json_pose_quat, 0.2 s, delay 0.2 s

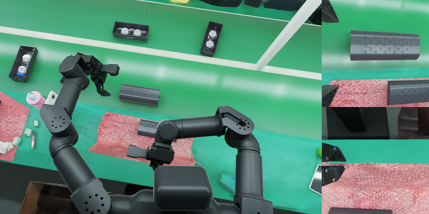R 198 82 184, -5 9 -99, 100 -8 -6, 9. L 564 344 167, -2 -33 -94, -100 6 0, 108. Camera 61 56 1315, 34 2 -94, 10 -99 1
{"right": {"position": [0.198, 0.082, 0.184], "rotation": [0.050, -0.735, -0.676, -0.013], "gripper": 0.009}, "left": {"position": [0.564, 0.344, 0.167], "rotation": [0.122, 0.675, -0.718, 0.115], "gripper": 0.108}}

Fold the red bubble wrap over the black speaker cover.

{"right": {"position": [0.261, 0.078, 0.204], "rotation": [0.056, -0.740, -0.670, -0.010], "gripper": 0.000}, "left": {"rotation": [0.122, 0.675, -0.719, 0.115]}}
